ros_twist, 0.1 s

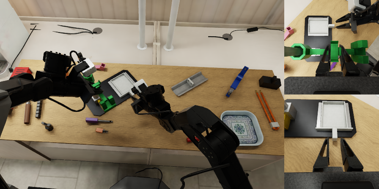R 463 54 77, 65 57 -50, 66 -75 0, 22. L 398 172 218, 45 -54 -71, -76 -65 2, 18. Camera 40 -6 774, 53 4 -85, 7 -100 0

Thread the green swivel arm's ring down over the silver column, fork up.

right_twist: {linear: {x: 0.000, y: 0.000, z: 0.000}, angular: {x: 0.00, y: 0.00, z: 0.00}}
right_gripper: {position: 0.023}
left_twist: {linear: {x: 0.000, y: 0.005, z: 0.003}, angular: {x: 0.00, y: 0.00, z: 0.00}}
left_gripper: {position: 0.004}
